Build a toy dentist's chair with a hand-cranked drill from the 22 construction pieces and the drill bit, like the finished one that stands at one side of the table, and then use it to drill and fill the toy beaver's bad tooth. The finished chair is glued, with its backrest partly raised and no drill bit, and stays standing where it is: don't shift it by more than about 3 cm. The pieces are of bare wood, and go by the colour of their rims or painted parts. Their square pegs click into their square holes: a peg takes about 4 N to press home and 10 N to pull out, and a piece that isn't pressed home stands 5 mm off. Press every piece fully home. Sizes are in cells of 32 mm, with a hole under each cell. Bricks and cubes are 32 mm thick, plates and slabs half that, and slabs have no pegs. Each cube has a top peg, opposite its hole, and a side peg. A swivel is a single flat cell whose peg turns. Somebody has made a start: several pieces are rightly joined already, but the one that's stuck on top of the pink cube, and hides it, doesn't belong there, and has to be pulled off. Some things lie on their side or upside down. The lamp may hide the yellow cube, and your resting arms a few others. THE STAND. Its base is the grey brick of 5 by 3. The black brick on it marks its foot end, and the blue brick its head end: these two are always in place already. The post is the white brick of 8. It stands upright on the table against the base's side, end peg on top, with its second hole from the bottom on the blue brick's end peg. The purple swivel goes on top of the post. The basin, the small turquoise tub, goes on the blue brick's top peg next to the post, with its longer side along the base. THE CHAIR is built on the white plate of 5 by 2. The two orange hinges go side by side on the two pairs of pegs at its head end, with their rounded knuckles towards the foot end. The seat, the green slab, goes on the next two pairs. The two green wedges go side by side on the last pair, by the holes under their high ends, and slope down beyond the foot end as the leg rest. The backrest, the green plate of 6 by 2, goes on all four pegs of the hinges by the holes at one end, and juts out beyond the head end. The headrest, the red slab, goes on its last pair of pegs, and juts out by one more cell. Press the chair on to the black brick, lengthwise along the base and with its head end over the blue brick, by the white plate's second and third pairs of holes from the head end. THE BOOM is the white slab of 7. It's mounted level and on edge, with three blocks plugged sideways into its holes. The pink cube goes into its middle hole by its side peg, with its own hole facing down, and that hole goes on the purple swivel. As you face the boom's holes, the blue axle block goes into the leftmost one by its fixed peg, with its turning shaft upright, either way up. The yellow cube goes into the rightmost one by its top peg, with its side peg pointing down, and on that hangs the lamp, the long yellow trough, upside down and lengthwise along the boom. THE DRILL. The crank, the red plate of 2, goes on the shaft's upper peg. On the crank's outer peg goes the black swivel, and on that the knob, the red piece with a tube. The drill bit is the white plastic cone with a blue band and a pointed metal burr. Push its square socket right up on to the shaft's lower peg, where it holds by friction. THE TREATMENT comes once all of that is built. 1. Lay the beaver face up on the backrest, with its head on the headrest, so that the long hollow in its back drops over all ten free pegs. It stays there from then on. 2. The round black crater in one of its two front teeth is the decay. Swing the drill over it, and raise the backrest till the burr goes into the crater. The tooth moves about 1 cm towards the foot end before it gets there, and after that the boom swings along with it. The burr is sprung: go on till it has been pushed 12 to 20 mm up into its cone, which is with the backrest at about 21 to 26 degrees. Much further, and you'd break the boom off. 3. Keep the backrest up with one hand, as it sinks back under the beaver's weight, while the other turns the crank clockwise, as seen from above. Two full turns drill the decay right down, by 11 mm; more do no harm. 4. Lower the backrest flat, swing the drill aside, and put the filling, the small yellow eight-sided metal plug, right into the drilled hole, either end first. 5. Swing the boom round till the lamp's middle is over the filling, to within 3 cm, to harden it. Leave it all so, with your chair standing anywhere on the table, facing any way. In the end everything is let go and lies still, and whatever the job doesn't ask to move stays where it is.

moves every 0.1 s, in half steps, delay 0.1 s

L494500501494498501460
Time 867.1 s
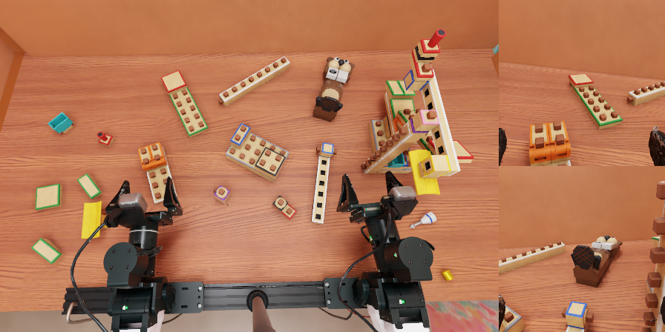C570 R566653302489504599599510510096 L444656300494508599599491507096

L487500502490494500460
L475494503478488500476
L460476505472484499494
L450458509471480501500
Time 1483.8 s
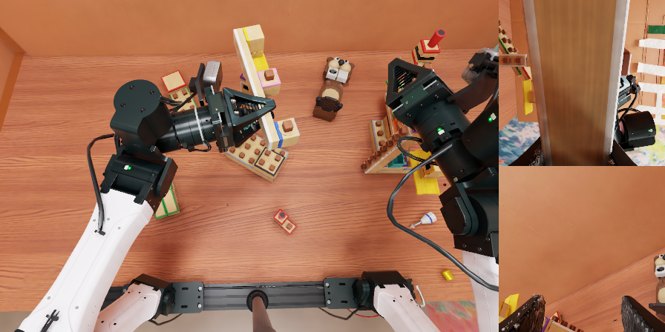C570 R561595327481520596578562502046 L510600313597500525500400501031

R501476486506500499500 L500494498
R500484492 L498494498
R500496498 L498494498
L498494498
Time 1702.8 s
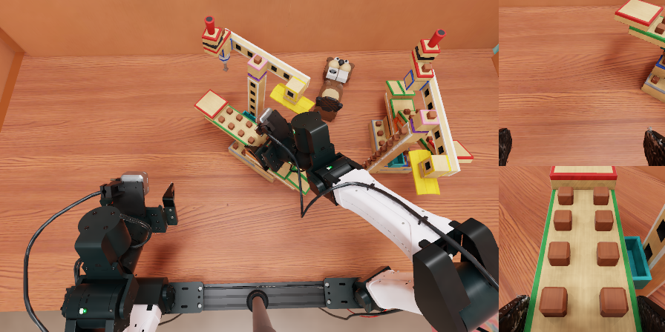C570 R504665330434553552562499579063 L449648295503553585600499497089

R500482490505496505490
R502480490505496505490
R501478492505498505490
R501478492505498505490
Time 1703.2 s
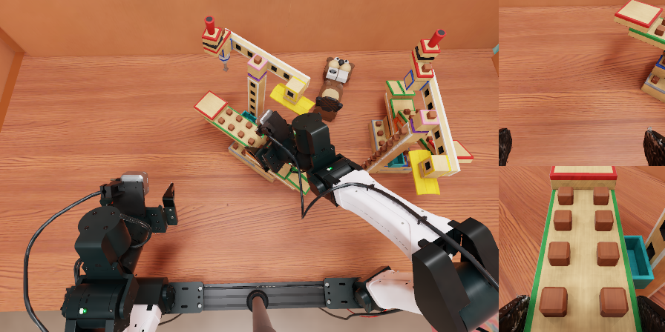C570 R504665330433553552561499579063 L449648295503553585600499497089

R501478492505498505490
R501478492505498505490
R500478492505498505490
R501478492505498505490
R501478494505498505490
R499478494505498505490
R499478494505498505490
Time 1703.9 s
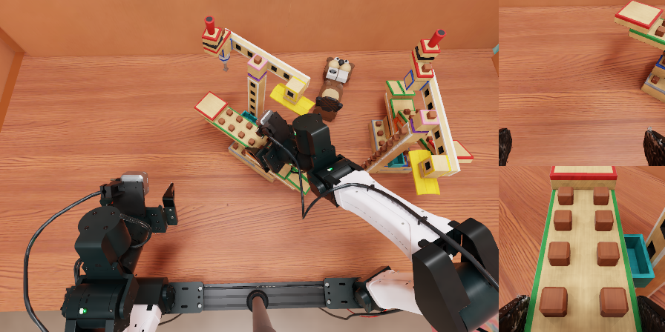C570 R504665330433553552561499579063 L449648295503553585600499497089

R499478494505498505490
R499478494505498505490
R499478494505498505490
R499478494505498505490
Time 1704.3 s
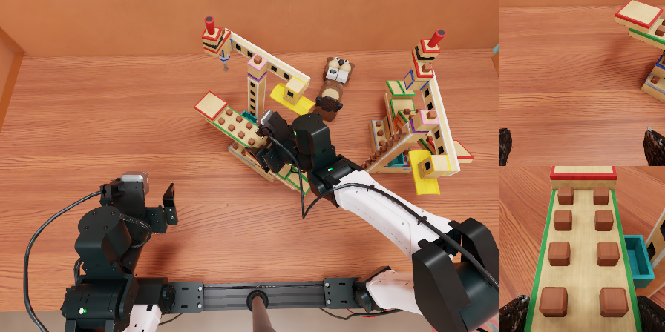C570 R504665330432552552561499579063 L449648295503553585600499497089

R501478494505498505490
R501478494505498505490
R501478494506498503490
R499478494506498503490
R499478494506498503490
R499478494505498505490
R499478494505498505490
R499478494506498503490
R499478494
R501478494
R501484496
R502488498504500503490
R504492499
R504498499
R506502501
R504506499
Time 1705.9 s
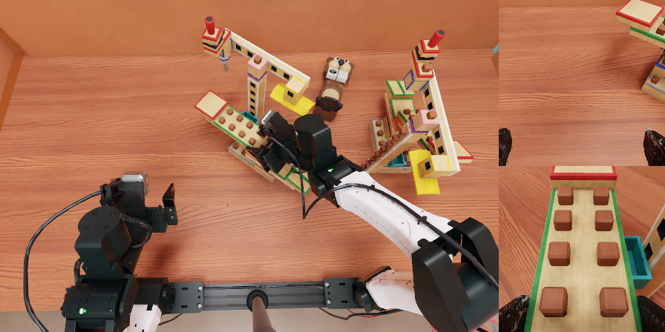C570 R505665330432551553561499579063 L449648295503553585600499497089

R502506498
R501506496
R501506496
R501504496
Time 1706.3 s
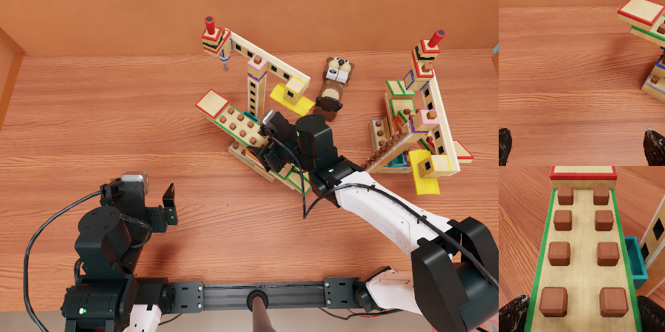C570 R505665330432550553561498579063 L449648295503553585600499497089

R499504496
R499504496
R499504496
R499504496
R499504496
R499504496
R501504496
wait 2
